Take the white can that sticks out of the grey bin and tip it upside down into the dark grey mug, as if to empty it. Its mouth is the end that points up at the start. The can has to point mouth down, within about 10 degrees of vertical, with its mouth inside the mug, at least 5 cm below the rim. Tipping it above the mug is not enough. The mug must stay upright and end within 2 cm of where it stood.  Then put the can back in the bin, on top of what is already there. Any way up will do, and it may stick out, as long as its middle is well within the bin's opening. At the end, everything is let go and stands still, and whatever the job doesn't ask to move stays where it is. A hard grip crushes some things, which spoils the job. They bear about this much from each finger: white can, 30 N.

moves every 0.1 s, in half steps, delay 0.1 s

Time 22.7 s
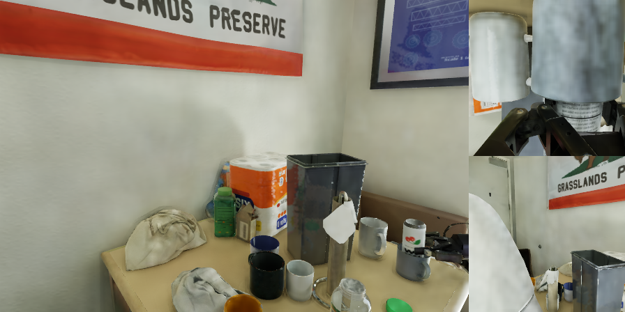C513 R635619438404514524475500403052e666513359

R504500501
hold
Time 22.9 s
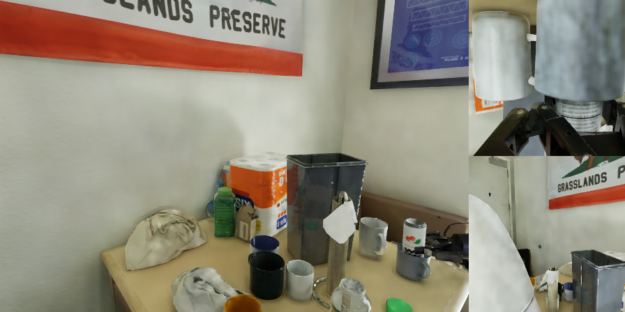C513 R636619438404514525475500403052e667513359

hold
R496498497
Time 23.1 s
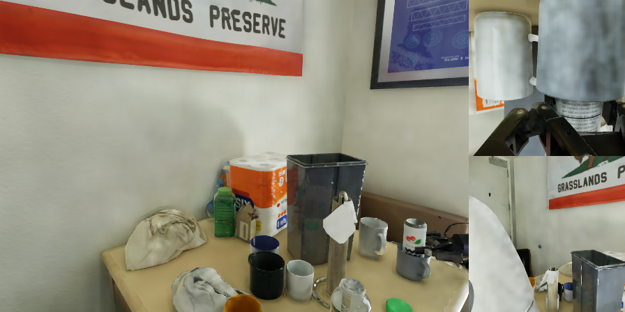C513 R636619438404514525475500403052e667514359

R498498498
R498496498
R501498496
R501498496
R501498496
R501498496
R498468498
R496438497
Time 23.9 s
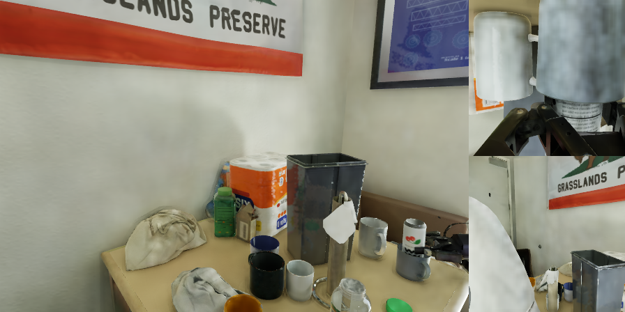C513 R636619439404513525475501403052e667514359

R496410497
R497388495
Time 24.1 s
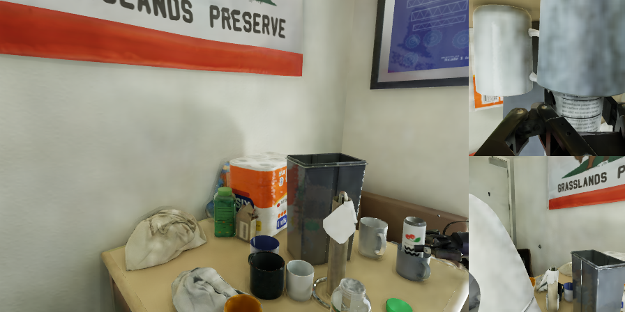C513 R636616439404512524476502403052e667513359

R494372489497498493500
R492362482499496487500
